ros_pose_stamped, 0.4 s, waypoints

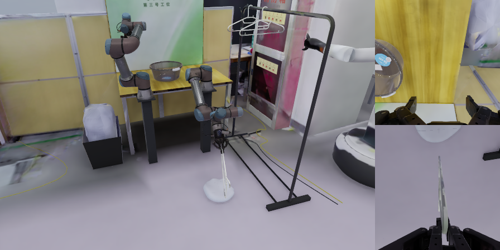R -789 -130 538, -71 8 -70, -17 -98 6, 10. L 379 360 1165, 46 -1 -89, 1 100 -1, 88. Camera -2193 572 1614, 84 -26 -47, -31 -95 -2
right_pose: {position: {x: -0.7891, y: -0.1297, z: 0.5382}, orientation: {x: -0.916, y: 0.093, z: 0.390, w: 0.004}}
right_gripper: {position: 0.0095}
left_pose: {position: {x: 0.3785, y: 0.3600, z: 1.1652}, orientation: {x: 0.001, y: 0.971, z: -0.005, w: 0.239}}
left_gripper: {position: 0.0876}

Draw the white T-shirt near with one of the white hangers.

right_pose: {position: {x: -0.7632, y: -0.1800, z: 0.6982}, orientation: {x: -0.855, y: 0.077, z: 0.486, w: -0.163}}
right_gripper: {position: 0.0001}
